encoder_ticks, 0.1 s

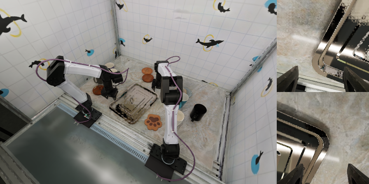R joints 33 129 114 -72 2 16, 384 -67 82, 7 -1 -100, 28 -96 3, 56. L joints -35 73 43 -61 -1 -49, 151 206 67, 0 1 -100, 27 -96 -1, 56. Camera -249 -264 783, 58 34 -74, 51 -86 0
2422,3521,3345,1229,2069,2227,56,1653,2874,2535,1356,2040,1489,56

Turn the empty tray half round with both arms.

2396,3595,3388,1224,2045,2089,56,1611,2802,2445,1378,2049,1322,56
